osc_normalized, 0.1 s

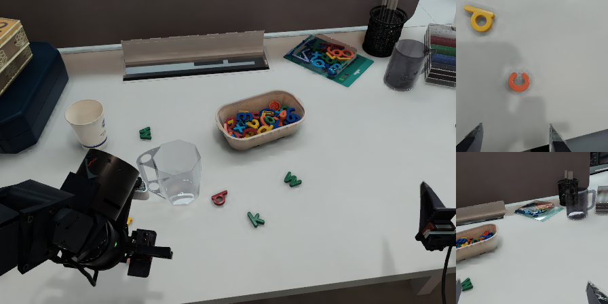R 242 -304 164, 100 0 -7, -1 -98 -19, 88. L 253 164 77, 35 -10 -93, -27 -96 0, 44. Camera -52 50 622, 66 -9 -74, -13 -99 0

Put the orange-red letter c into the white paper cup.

[0.000, 0.000, 0.000, 0.000, 0.000, 0.000, -1.00, 0.017, -0.003, -0.038, 0.000, 0.000, 0.000, 0.03]
